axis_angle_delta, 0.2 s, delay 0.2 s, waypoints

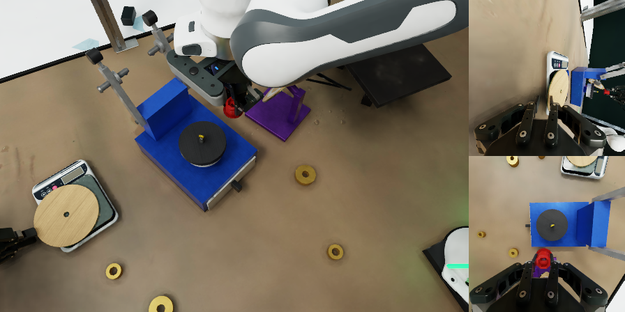R 492 -156 218, -1 0 -100, 93 36 0, 33. L 475 369 34, 16 -82 -55, 11 -54 84, 28. Camera 136 4 788, 39 -18 -90, -42 -91 0

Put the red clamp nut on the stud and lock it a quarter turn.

right position: 1.5 0.3 0.6; rotation: -0.26 -0.22 -0.94 1.2; gripper: 0.0
left position: 0.0 0.0 0.1; rotation: -0.25 0.88 0.41 0.1; gripper: 2.8
